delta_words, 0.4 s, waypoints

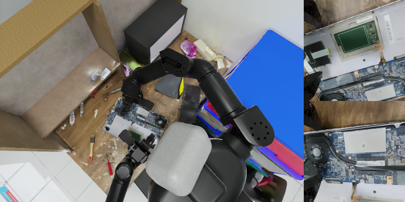R -150 1084 275, -21 97 -10, -44 -19 -88, 92. L -35 1078 67, 10 96 27, 67 -26 70, 92. Camera 1092, 0 96 29, 100 0 0

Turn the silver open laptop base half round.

R left 7 down 1 near 5 ccw 4 tipleft 2 L right 9 up 1 away 7 tipnear 1 ccw 3 tipright 1 close 1
